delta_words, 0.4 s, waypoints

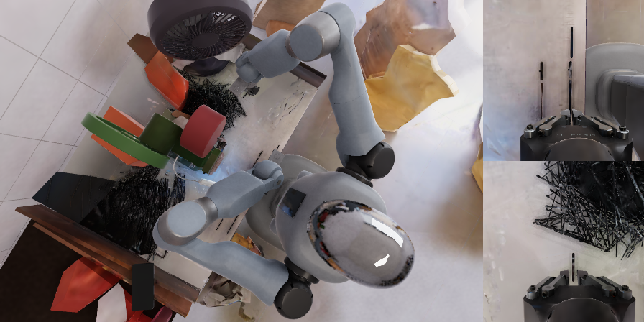R 32 1262 346, 0 100 -1, -76 0 65, 13. L 94 1257 3, 2 100 2, 86 0 -51, 5. Camera 1272, 0 100 4, 100 0 0

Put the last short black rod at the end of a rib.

R left 1 away 1 close 13 L right 0 tipaway 0 open 15
